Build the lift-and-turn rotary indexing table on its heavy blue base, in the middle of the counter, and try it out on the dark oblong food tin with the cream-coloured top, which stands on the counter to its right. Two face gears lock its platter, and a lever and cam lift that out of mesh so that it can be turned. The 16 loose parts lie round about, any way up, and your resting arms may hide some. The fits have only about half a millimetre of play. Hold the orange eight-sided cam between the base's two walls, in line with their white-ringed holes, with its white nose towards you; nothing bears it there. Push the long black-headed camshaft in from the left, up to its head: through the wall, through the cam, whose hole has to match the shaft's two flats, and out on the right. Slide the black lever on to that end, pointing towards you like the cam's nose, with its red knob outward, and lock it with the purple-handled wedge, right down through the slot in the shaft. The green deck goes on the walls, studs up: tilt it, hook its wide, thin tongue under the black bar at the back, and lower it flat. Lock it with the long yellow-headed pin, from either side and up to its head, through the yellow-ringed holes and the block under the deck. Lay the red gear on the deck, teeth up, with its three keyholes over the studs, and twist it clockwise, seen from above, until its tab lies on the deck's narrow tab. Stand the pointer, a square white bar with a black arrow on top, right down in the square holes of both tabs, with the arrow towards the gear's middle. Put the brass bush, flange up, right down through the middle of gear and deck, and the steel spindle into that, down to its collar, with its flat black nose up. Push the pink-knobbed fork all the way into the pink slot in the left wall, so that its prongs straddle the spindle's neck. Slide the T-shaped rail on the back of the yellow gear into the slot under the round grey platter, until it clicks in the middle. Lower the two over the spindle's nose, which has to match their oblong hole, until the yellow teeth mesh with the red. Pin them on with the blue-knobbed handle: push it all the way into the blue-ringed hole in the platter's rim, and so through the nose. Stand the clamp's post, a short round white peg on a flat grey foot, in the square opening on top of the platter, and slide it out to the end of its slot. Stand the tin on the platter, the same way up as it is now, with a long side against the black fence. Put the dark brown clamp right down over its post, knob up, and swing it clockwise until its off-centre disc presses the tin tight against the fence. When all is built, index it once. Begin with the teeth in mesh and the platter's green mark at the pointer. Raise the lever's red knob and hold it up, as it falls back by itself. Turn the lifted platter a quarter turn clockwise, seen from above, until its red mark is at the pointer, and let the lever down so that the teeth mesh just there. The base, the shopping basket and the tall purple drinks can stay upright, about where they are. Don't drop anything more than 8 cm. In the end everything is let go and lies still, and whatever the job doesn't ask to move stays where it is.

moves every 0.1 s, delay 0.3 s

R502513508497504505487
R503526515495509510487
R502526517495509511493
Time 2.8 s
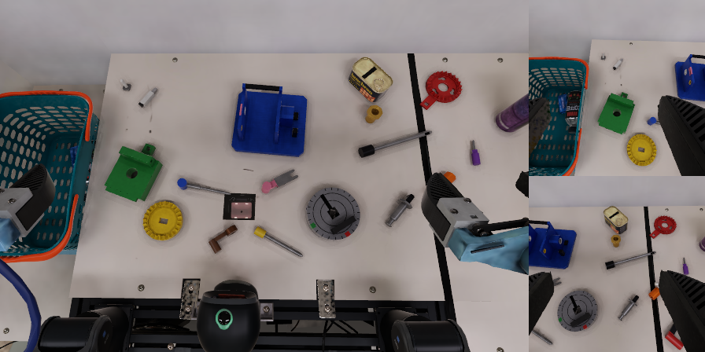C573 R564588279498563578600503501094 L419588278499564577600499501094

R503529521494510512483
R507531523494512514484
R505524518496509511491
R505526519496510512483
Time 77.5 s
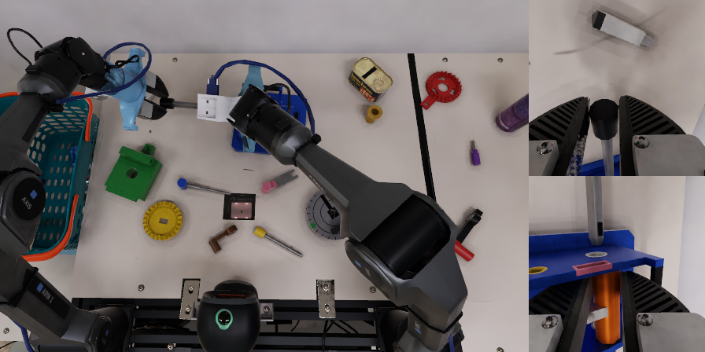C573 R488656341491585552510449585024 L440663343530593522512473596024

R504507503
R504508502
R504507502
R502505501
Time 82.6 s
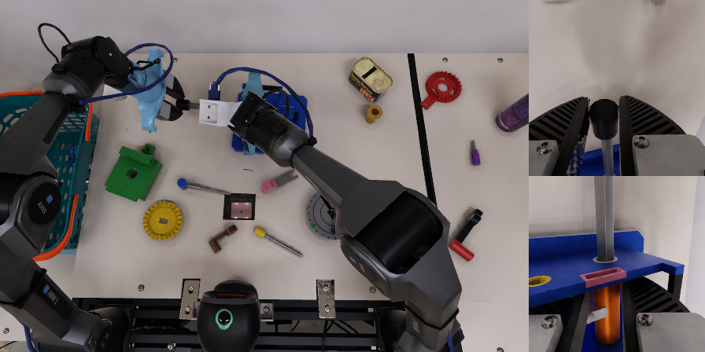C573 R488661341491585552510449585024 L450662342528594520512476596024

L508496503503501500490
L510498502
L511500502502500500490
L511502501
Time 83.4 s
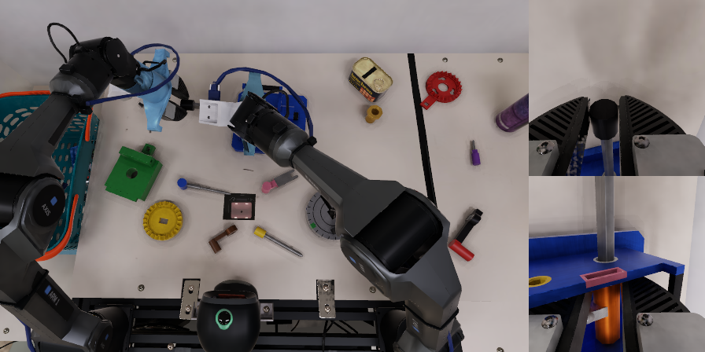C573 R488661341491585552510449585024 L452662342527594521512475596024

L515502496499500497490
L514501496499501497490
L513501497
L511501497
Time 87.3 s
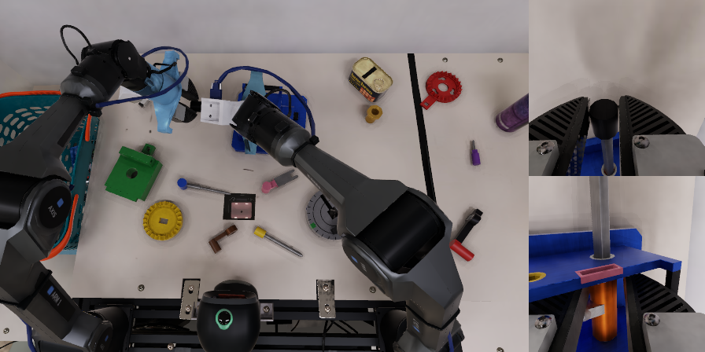C573 R489660341491585552510449585030 L458662341529593520512476596024

R532468474496516509500
R537475473494519510500
R540482473493521511505
R541487473492521511505
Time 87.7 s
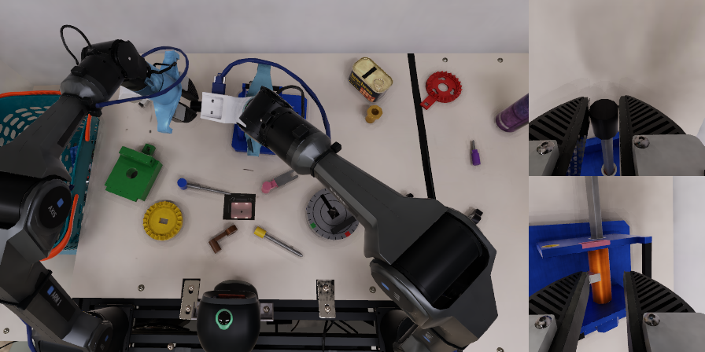C573 R492647335488584553517449584030 L458662341529593520512476596024

R531493480494516508500
R531497479493517508500
R534499476492519508500
R539501473491522509500
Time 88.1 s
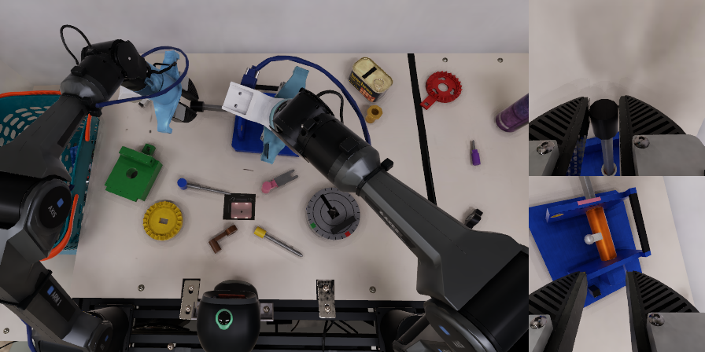C573 R503639328488585552539456581034 L458662341529593520512475596024

R541502472490524510500
R540503472490524510506
R539503472491524510506
R537503472491524510505
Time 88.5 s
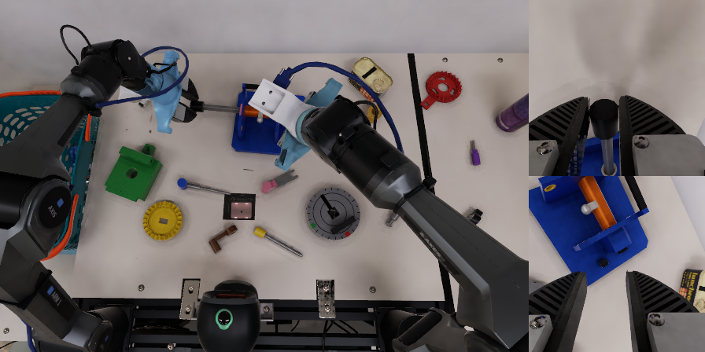C573 R514637322489587549558465574034 L458662341529593520512475596024

R537503472492524510500
R536503473492524510500
R535504473492524510500
R534504473493524509500
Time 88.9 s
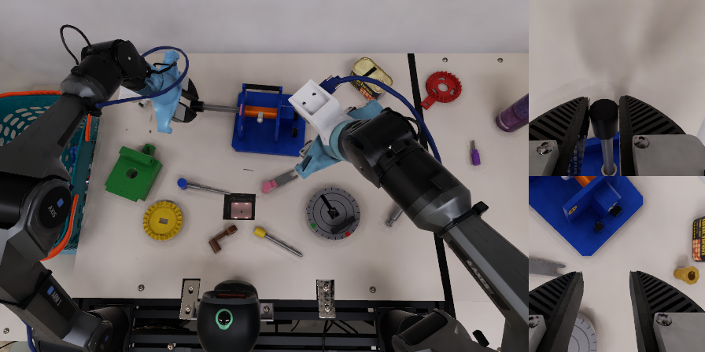C573 R527636315491589545578478559041 L458662341529593520512475596024

R532504473493524509500
R532504474494525509500
R531504475494525510500
R530504475495525510506
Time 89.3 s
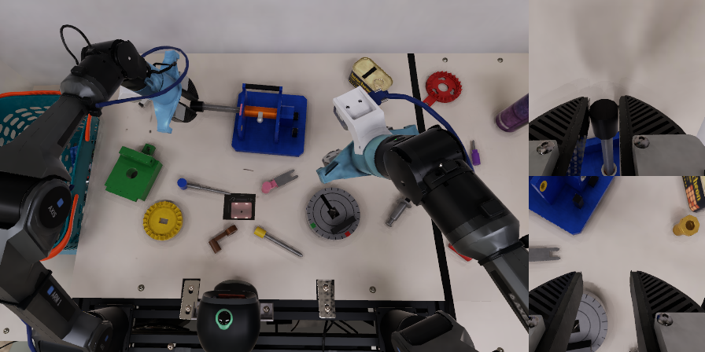C573 R539636308492590543592490538041 L458662341529593520512475596024

R529504475495524510506
R527503476496524510500
R526503476496524510500
R525504477496524509500
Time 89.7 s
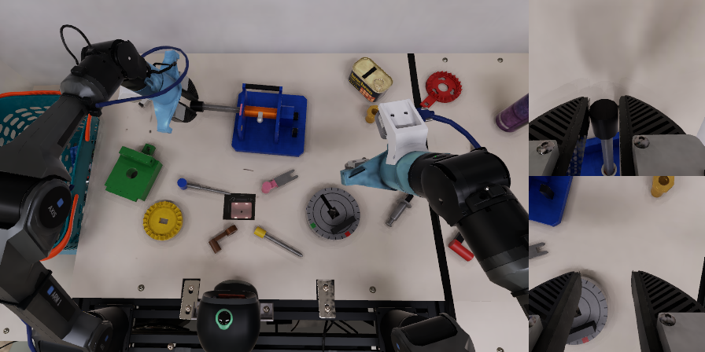C573 R550636301494590542599500513045 L458662341529593520512475596024

R525504477496524509500
R524504477497525509500
R523504477498525510500
R522504478498524510500
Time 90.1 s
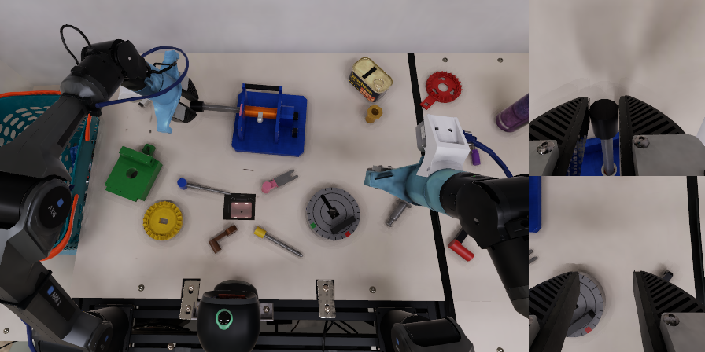C573 R560636295496590543599510488047 L458662341529593520512475596024

R522504479498524509500
R520504479498524509500
R520504479499524509500
R519504480499524509500
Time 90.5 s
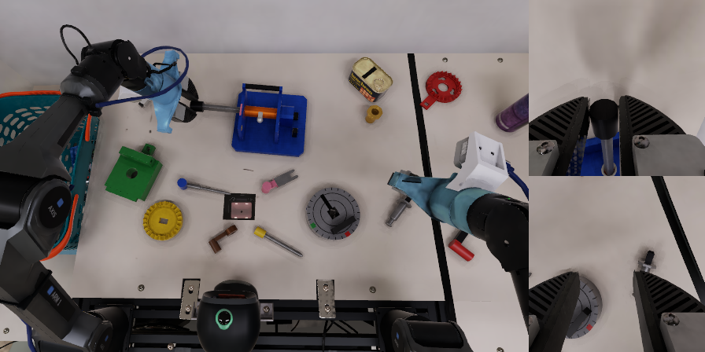C573 R567636289499590544592519464047 L458662341529593520512475596024

R518504480500524509500
R518504481500524509500
R517504481500524509500
R517505482500524509500
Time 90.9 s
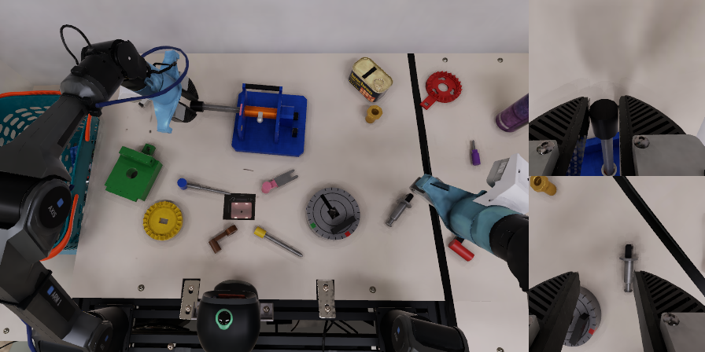C573 R576636282504589546576527440047 L458662341529593520512475596024

R516505482500524509500
R516505482500524509500
R515504482501524509500
R514506482500524510500
